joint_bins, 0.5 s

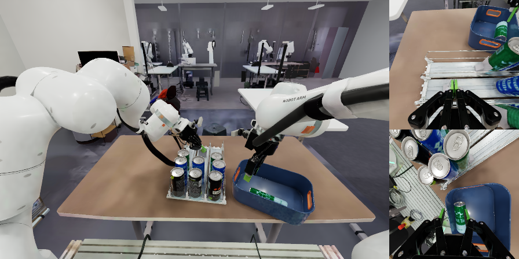R joints 15 -32 14 -154 25 122 -37, 303 -187 131, -7 22 -97, 75 -63 -20, 58. L joints -42 25 17 -106 -67 125 113, 552 -16 69, -8 -70 -71, -99 11 0, 1. Camera -155 7 569, 88 3 -47, 3 -100 -1

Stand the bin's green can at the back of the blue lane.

125 150 118 141 116 109 102 177 128 128 128 128 128 128 128 0
